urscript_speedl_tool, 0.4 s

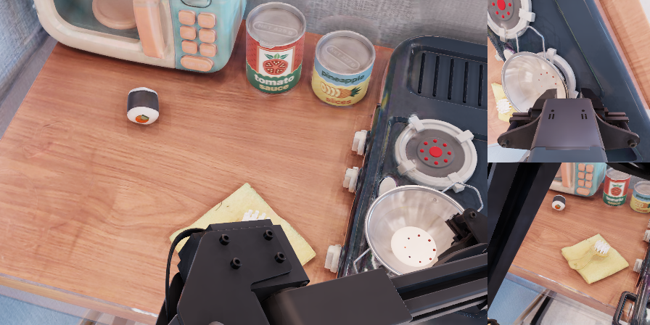R 190 515 229, -26 92 28, 62 38 -69, 25. Camera 594, 0 84 55, 100 0 0

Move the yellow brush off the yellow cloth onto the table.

speedl(in_tool([-0.020, -0.027, -0.079, -0.11, 0.04, -0.01]), a=5)
rq_move(52)
